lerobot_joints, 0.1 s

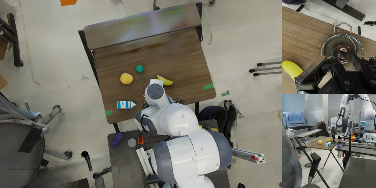R joints -1 28 5 -140 -16 168 -9, 465 60 39, 0 0 -100, -48 88 0, 34. Camera 283 130 1367, 18 -1 -98, -10 -100 -1
{"j1.pos": -0.5, "j2.pos": 28.1, "j3.pos": 5.4, "j4.pos": -139.8, "j5.pos": -15.9, "j6.pos": 167.7, "j7.pos": -9.0, "grip.pos": 39}

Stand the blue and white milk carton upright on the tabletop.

{"j1.pos": -3.9, "j2.pos": 22.3, "j3.pos": 9.1, "j4.pos": -142.1, "j5.pos": -15.2, "j6.pos": 165.0, "j7.pos": -12.2, "grip.pos": 38}
